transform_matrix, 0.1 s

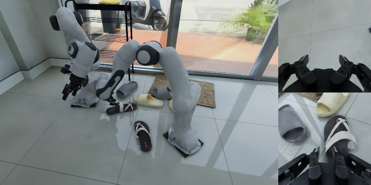R 28 150 67, 54 -25 -81, -62 -76 -18, 36. L -304 209 325, -44 31 -84, 89 28 -36, 85. Camera -754 -495 894, 71 38 -59, 48 -88 0
right matrix: 0.572 -0.621 0.536 0.028 -0.595 -0.764 -0.250 0.150 0.565 -0.175 -0.807 0.067; gripper: 0.036
left matrix: -0.122 0.890 -0.439 -0.304 0.910 0.277 0.308 0.209 0.396 -0.362 -0.844 0.325; gripper: 0.085

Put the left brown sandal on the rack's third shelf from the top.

right matrix: 0.575 -0.618 0.536 0.035 -0.594 -0.766 -0.246 0.148 0.563 -0.177 -0.807 0.054
left matrix: -0.121 0.890 -0.439 -0.304 0.911 0.275 0.308 0.209 0.395 -0.363 -0.844 0.326
